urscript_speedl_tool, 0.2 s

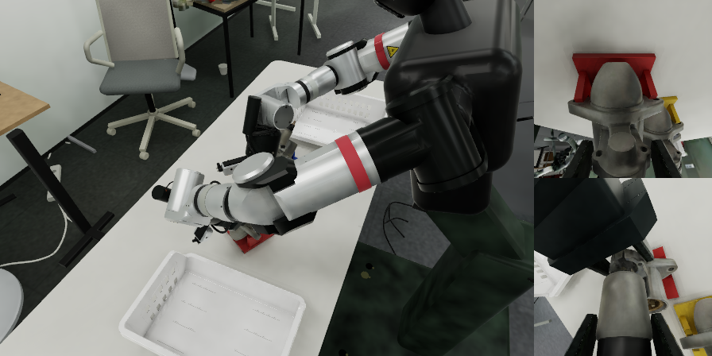R -37 733 626, -19 90 -39, -32 32 89, 49. L -92 783 587, 39 82 42, -65 -8 76, 53. Camera 913, 0 73 68, 100 0 0

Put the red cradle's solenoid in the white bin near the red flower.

speedl(in_tool([-0.010, -0.007, -0.056, 0.00, 0.00, 0.00]), a=5) # right
rq_move(237) # right
speedl(in_tool([0.000, 0.000, 0.000, 0.00, 0.00, 0.00]), a=5) # left
rq_move(223) # left
